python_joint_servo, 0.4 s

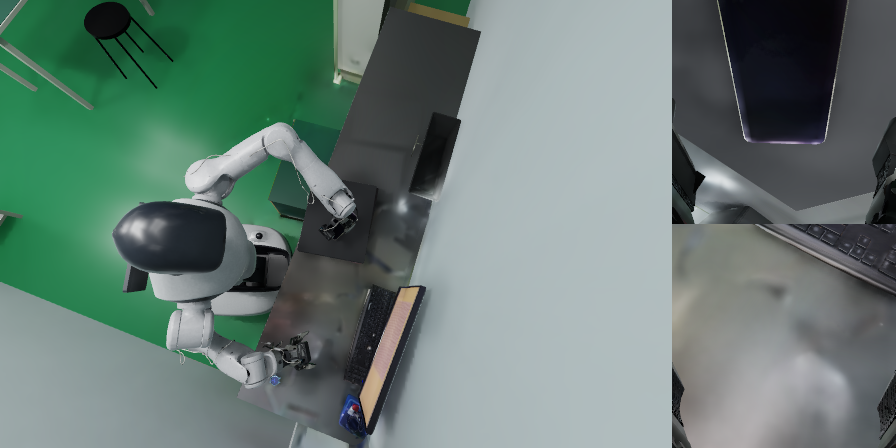R joints -107 -79 124 -134 -52 -29 62, 358 -343 190, 79 21 -57, 26 -96 1, 121. L joints -26 -61 46 -84 73 -52 6, 461 204 141, 2 -4 -100, -72 70 -4, 108. Camera 447 -107 1373, -1 23 -97, 100 3 0
right.servo_j([-1.874, -1.377, 2.164, -2.336, -0.907, -0.507, 1.088])
right.gripper.move(0.121)
left.servo_j([-0.452, -1.057, 0.799, -1.466, 1.277, -0.909, 0.104])
left.gripper.move(0.108)

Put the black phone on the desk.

left.servo_j([-0.465, -1.079, 0.831, -1.463, 1.267, -0.897, 0.106])
left.gripper.move(0.107)
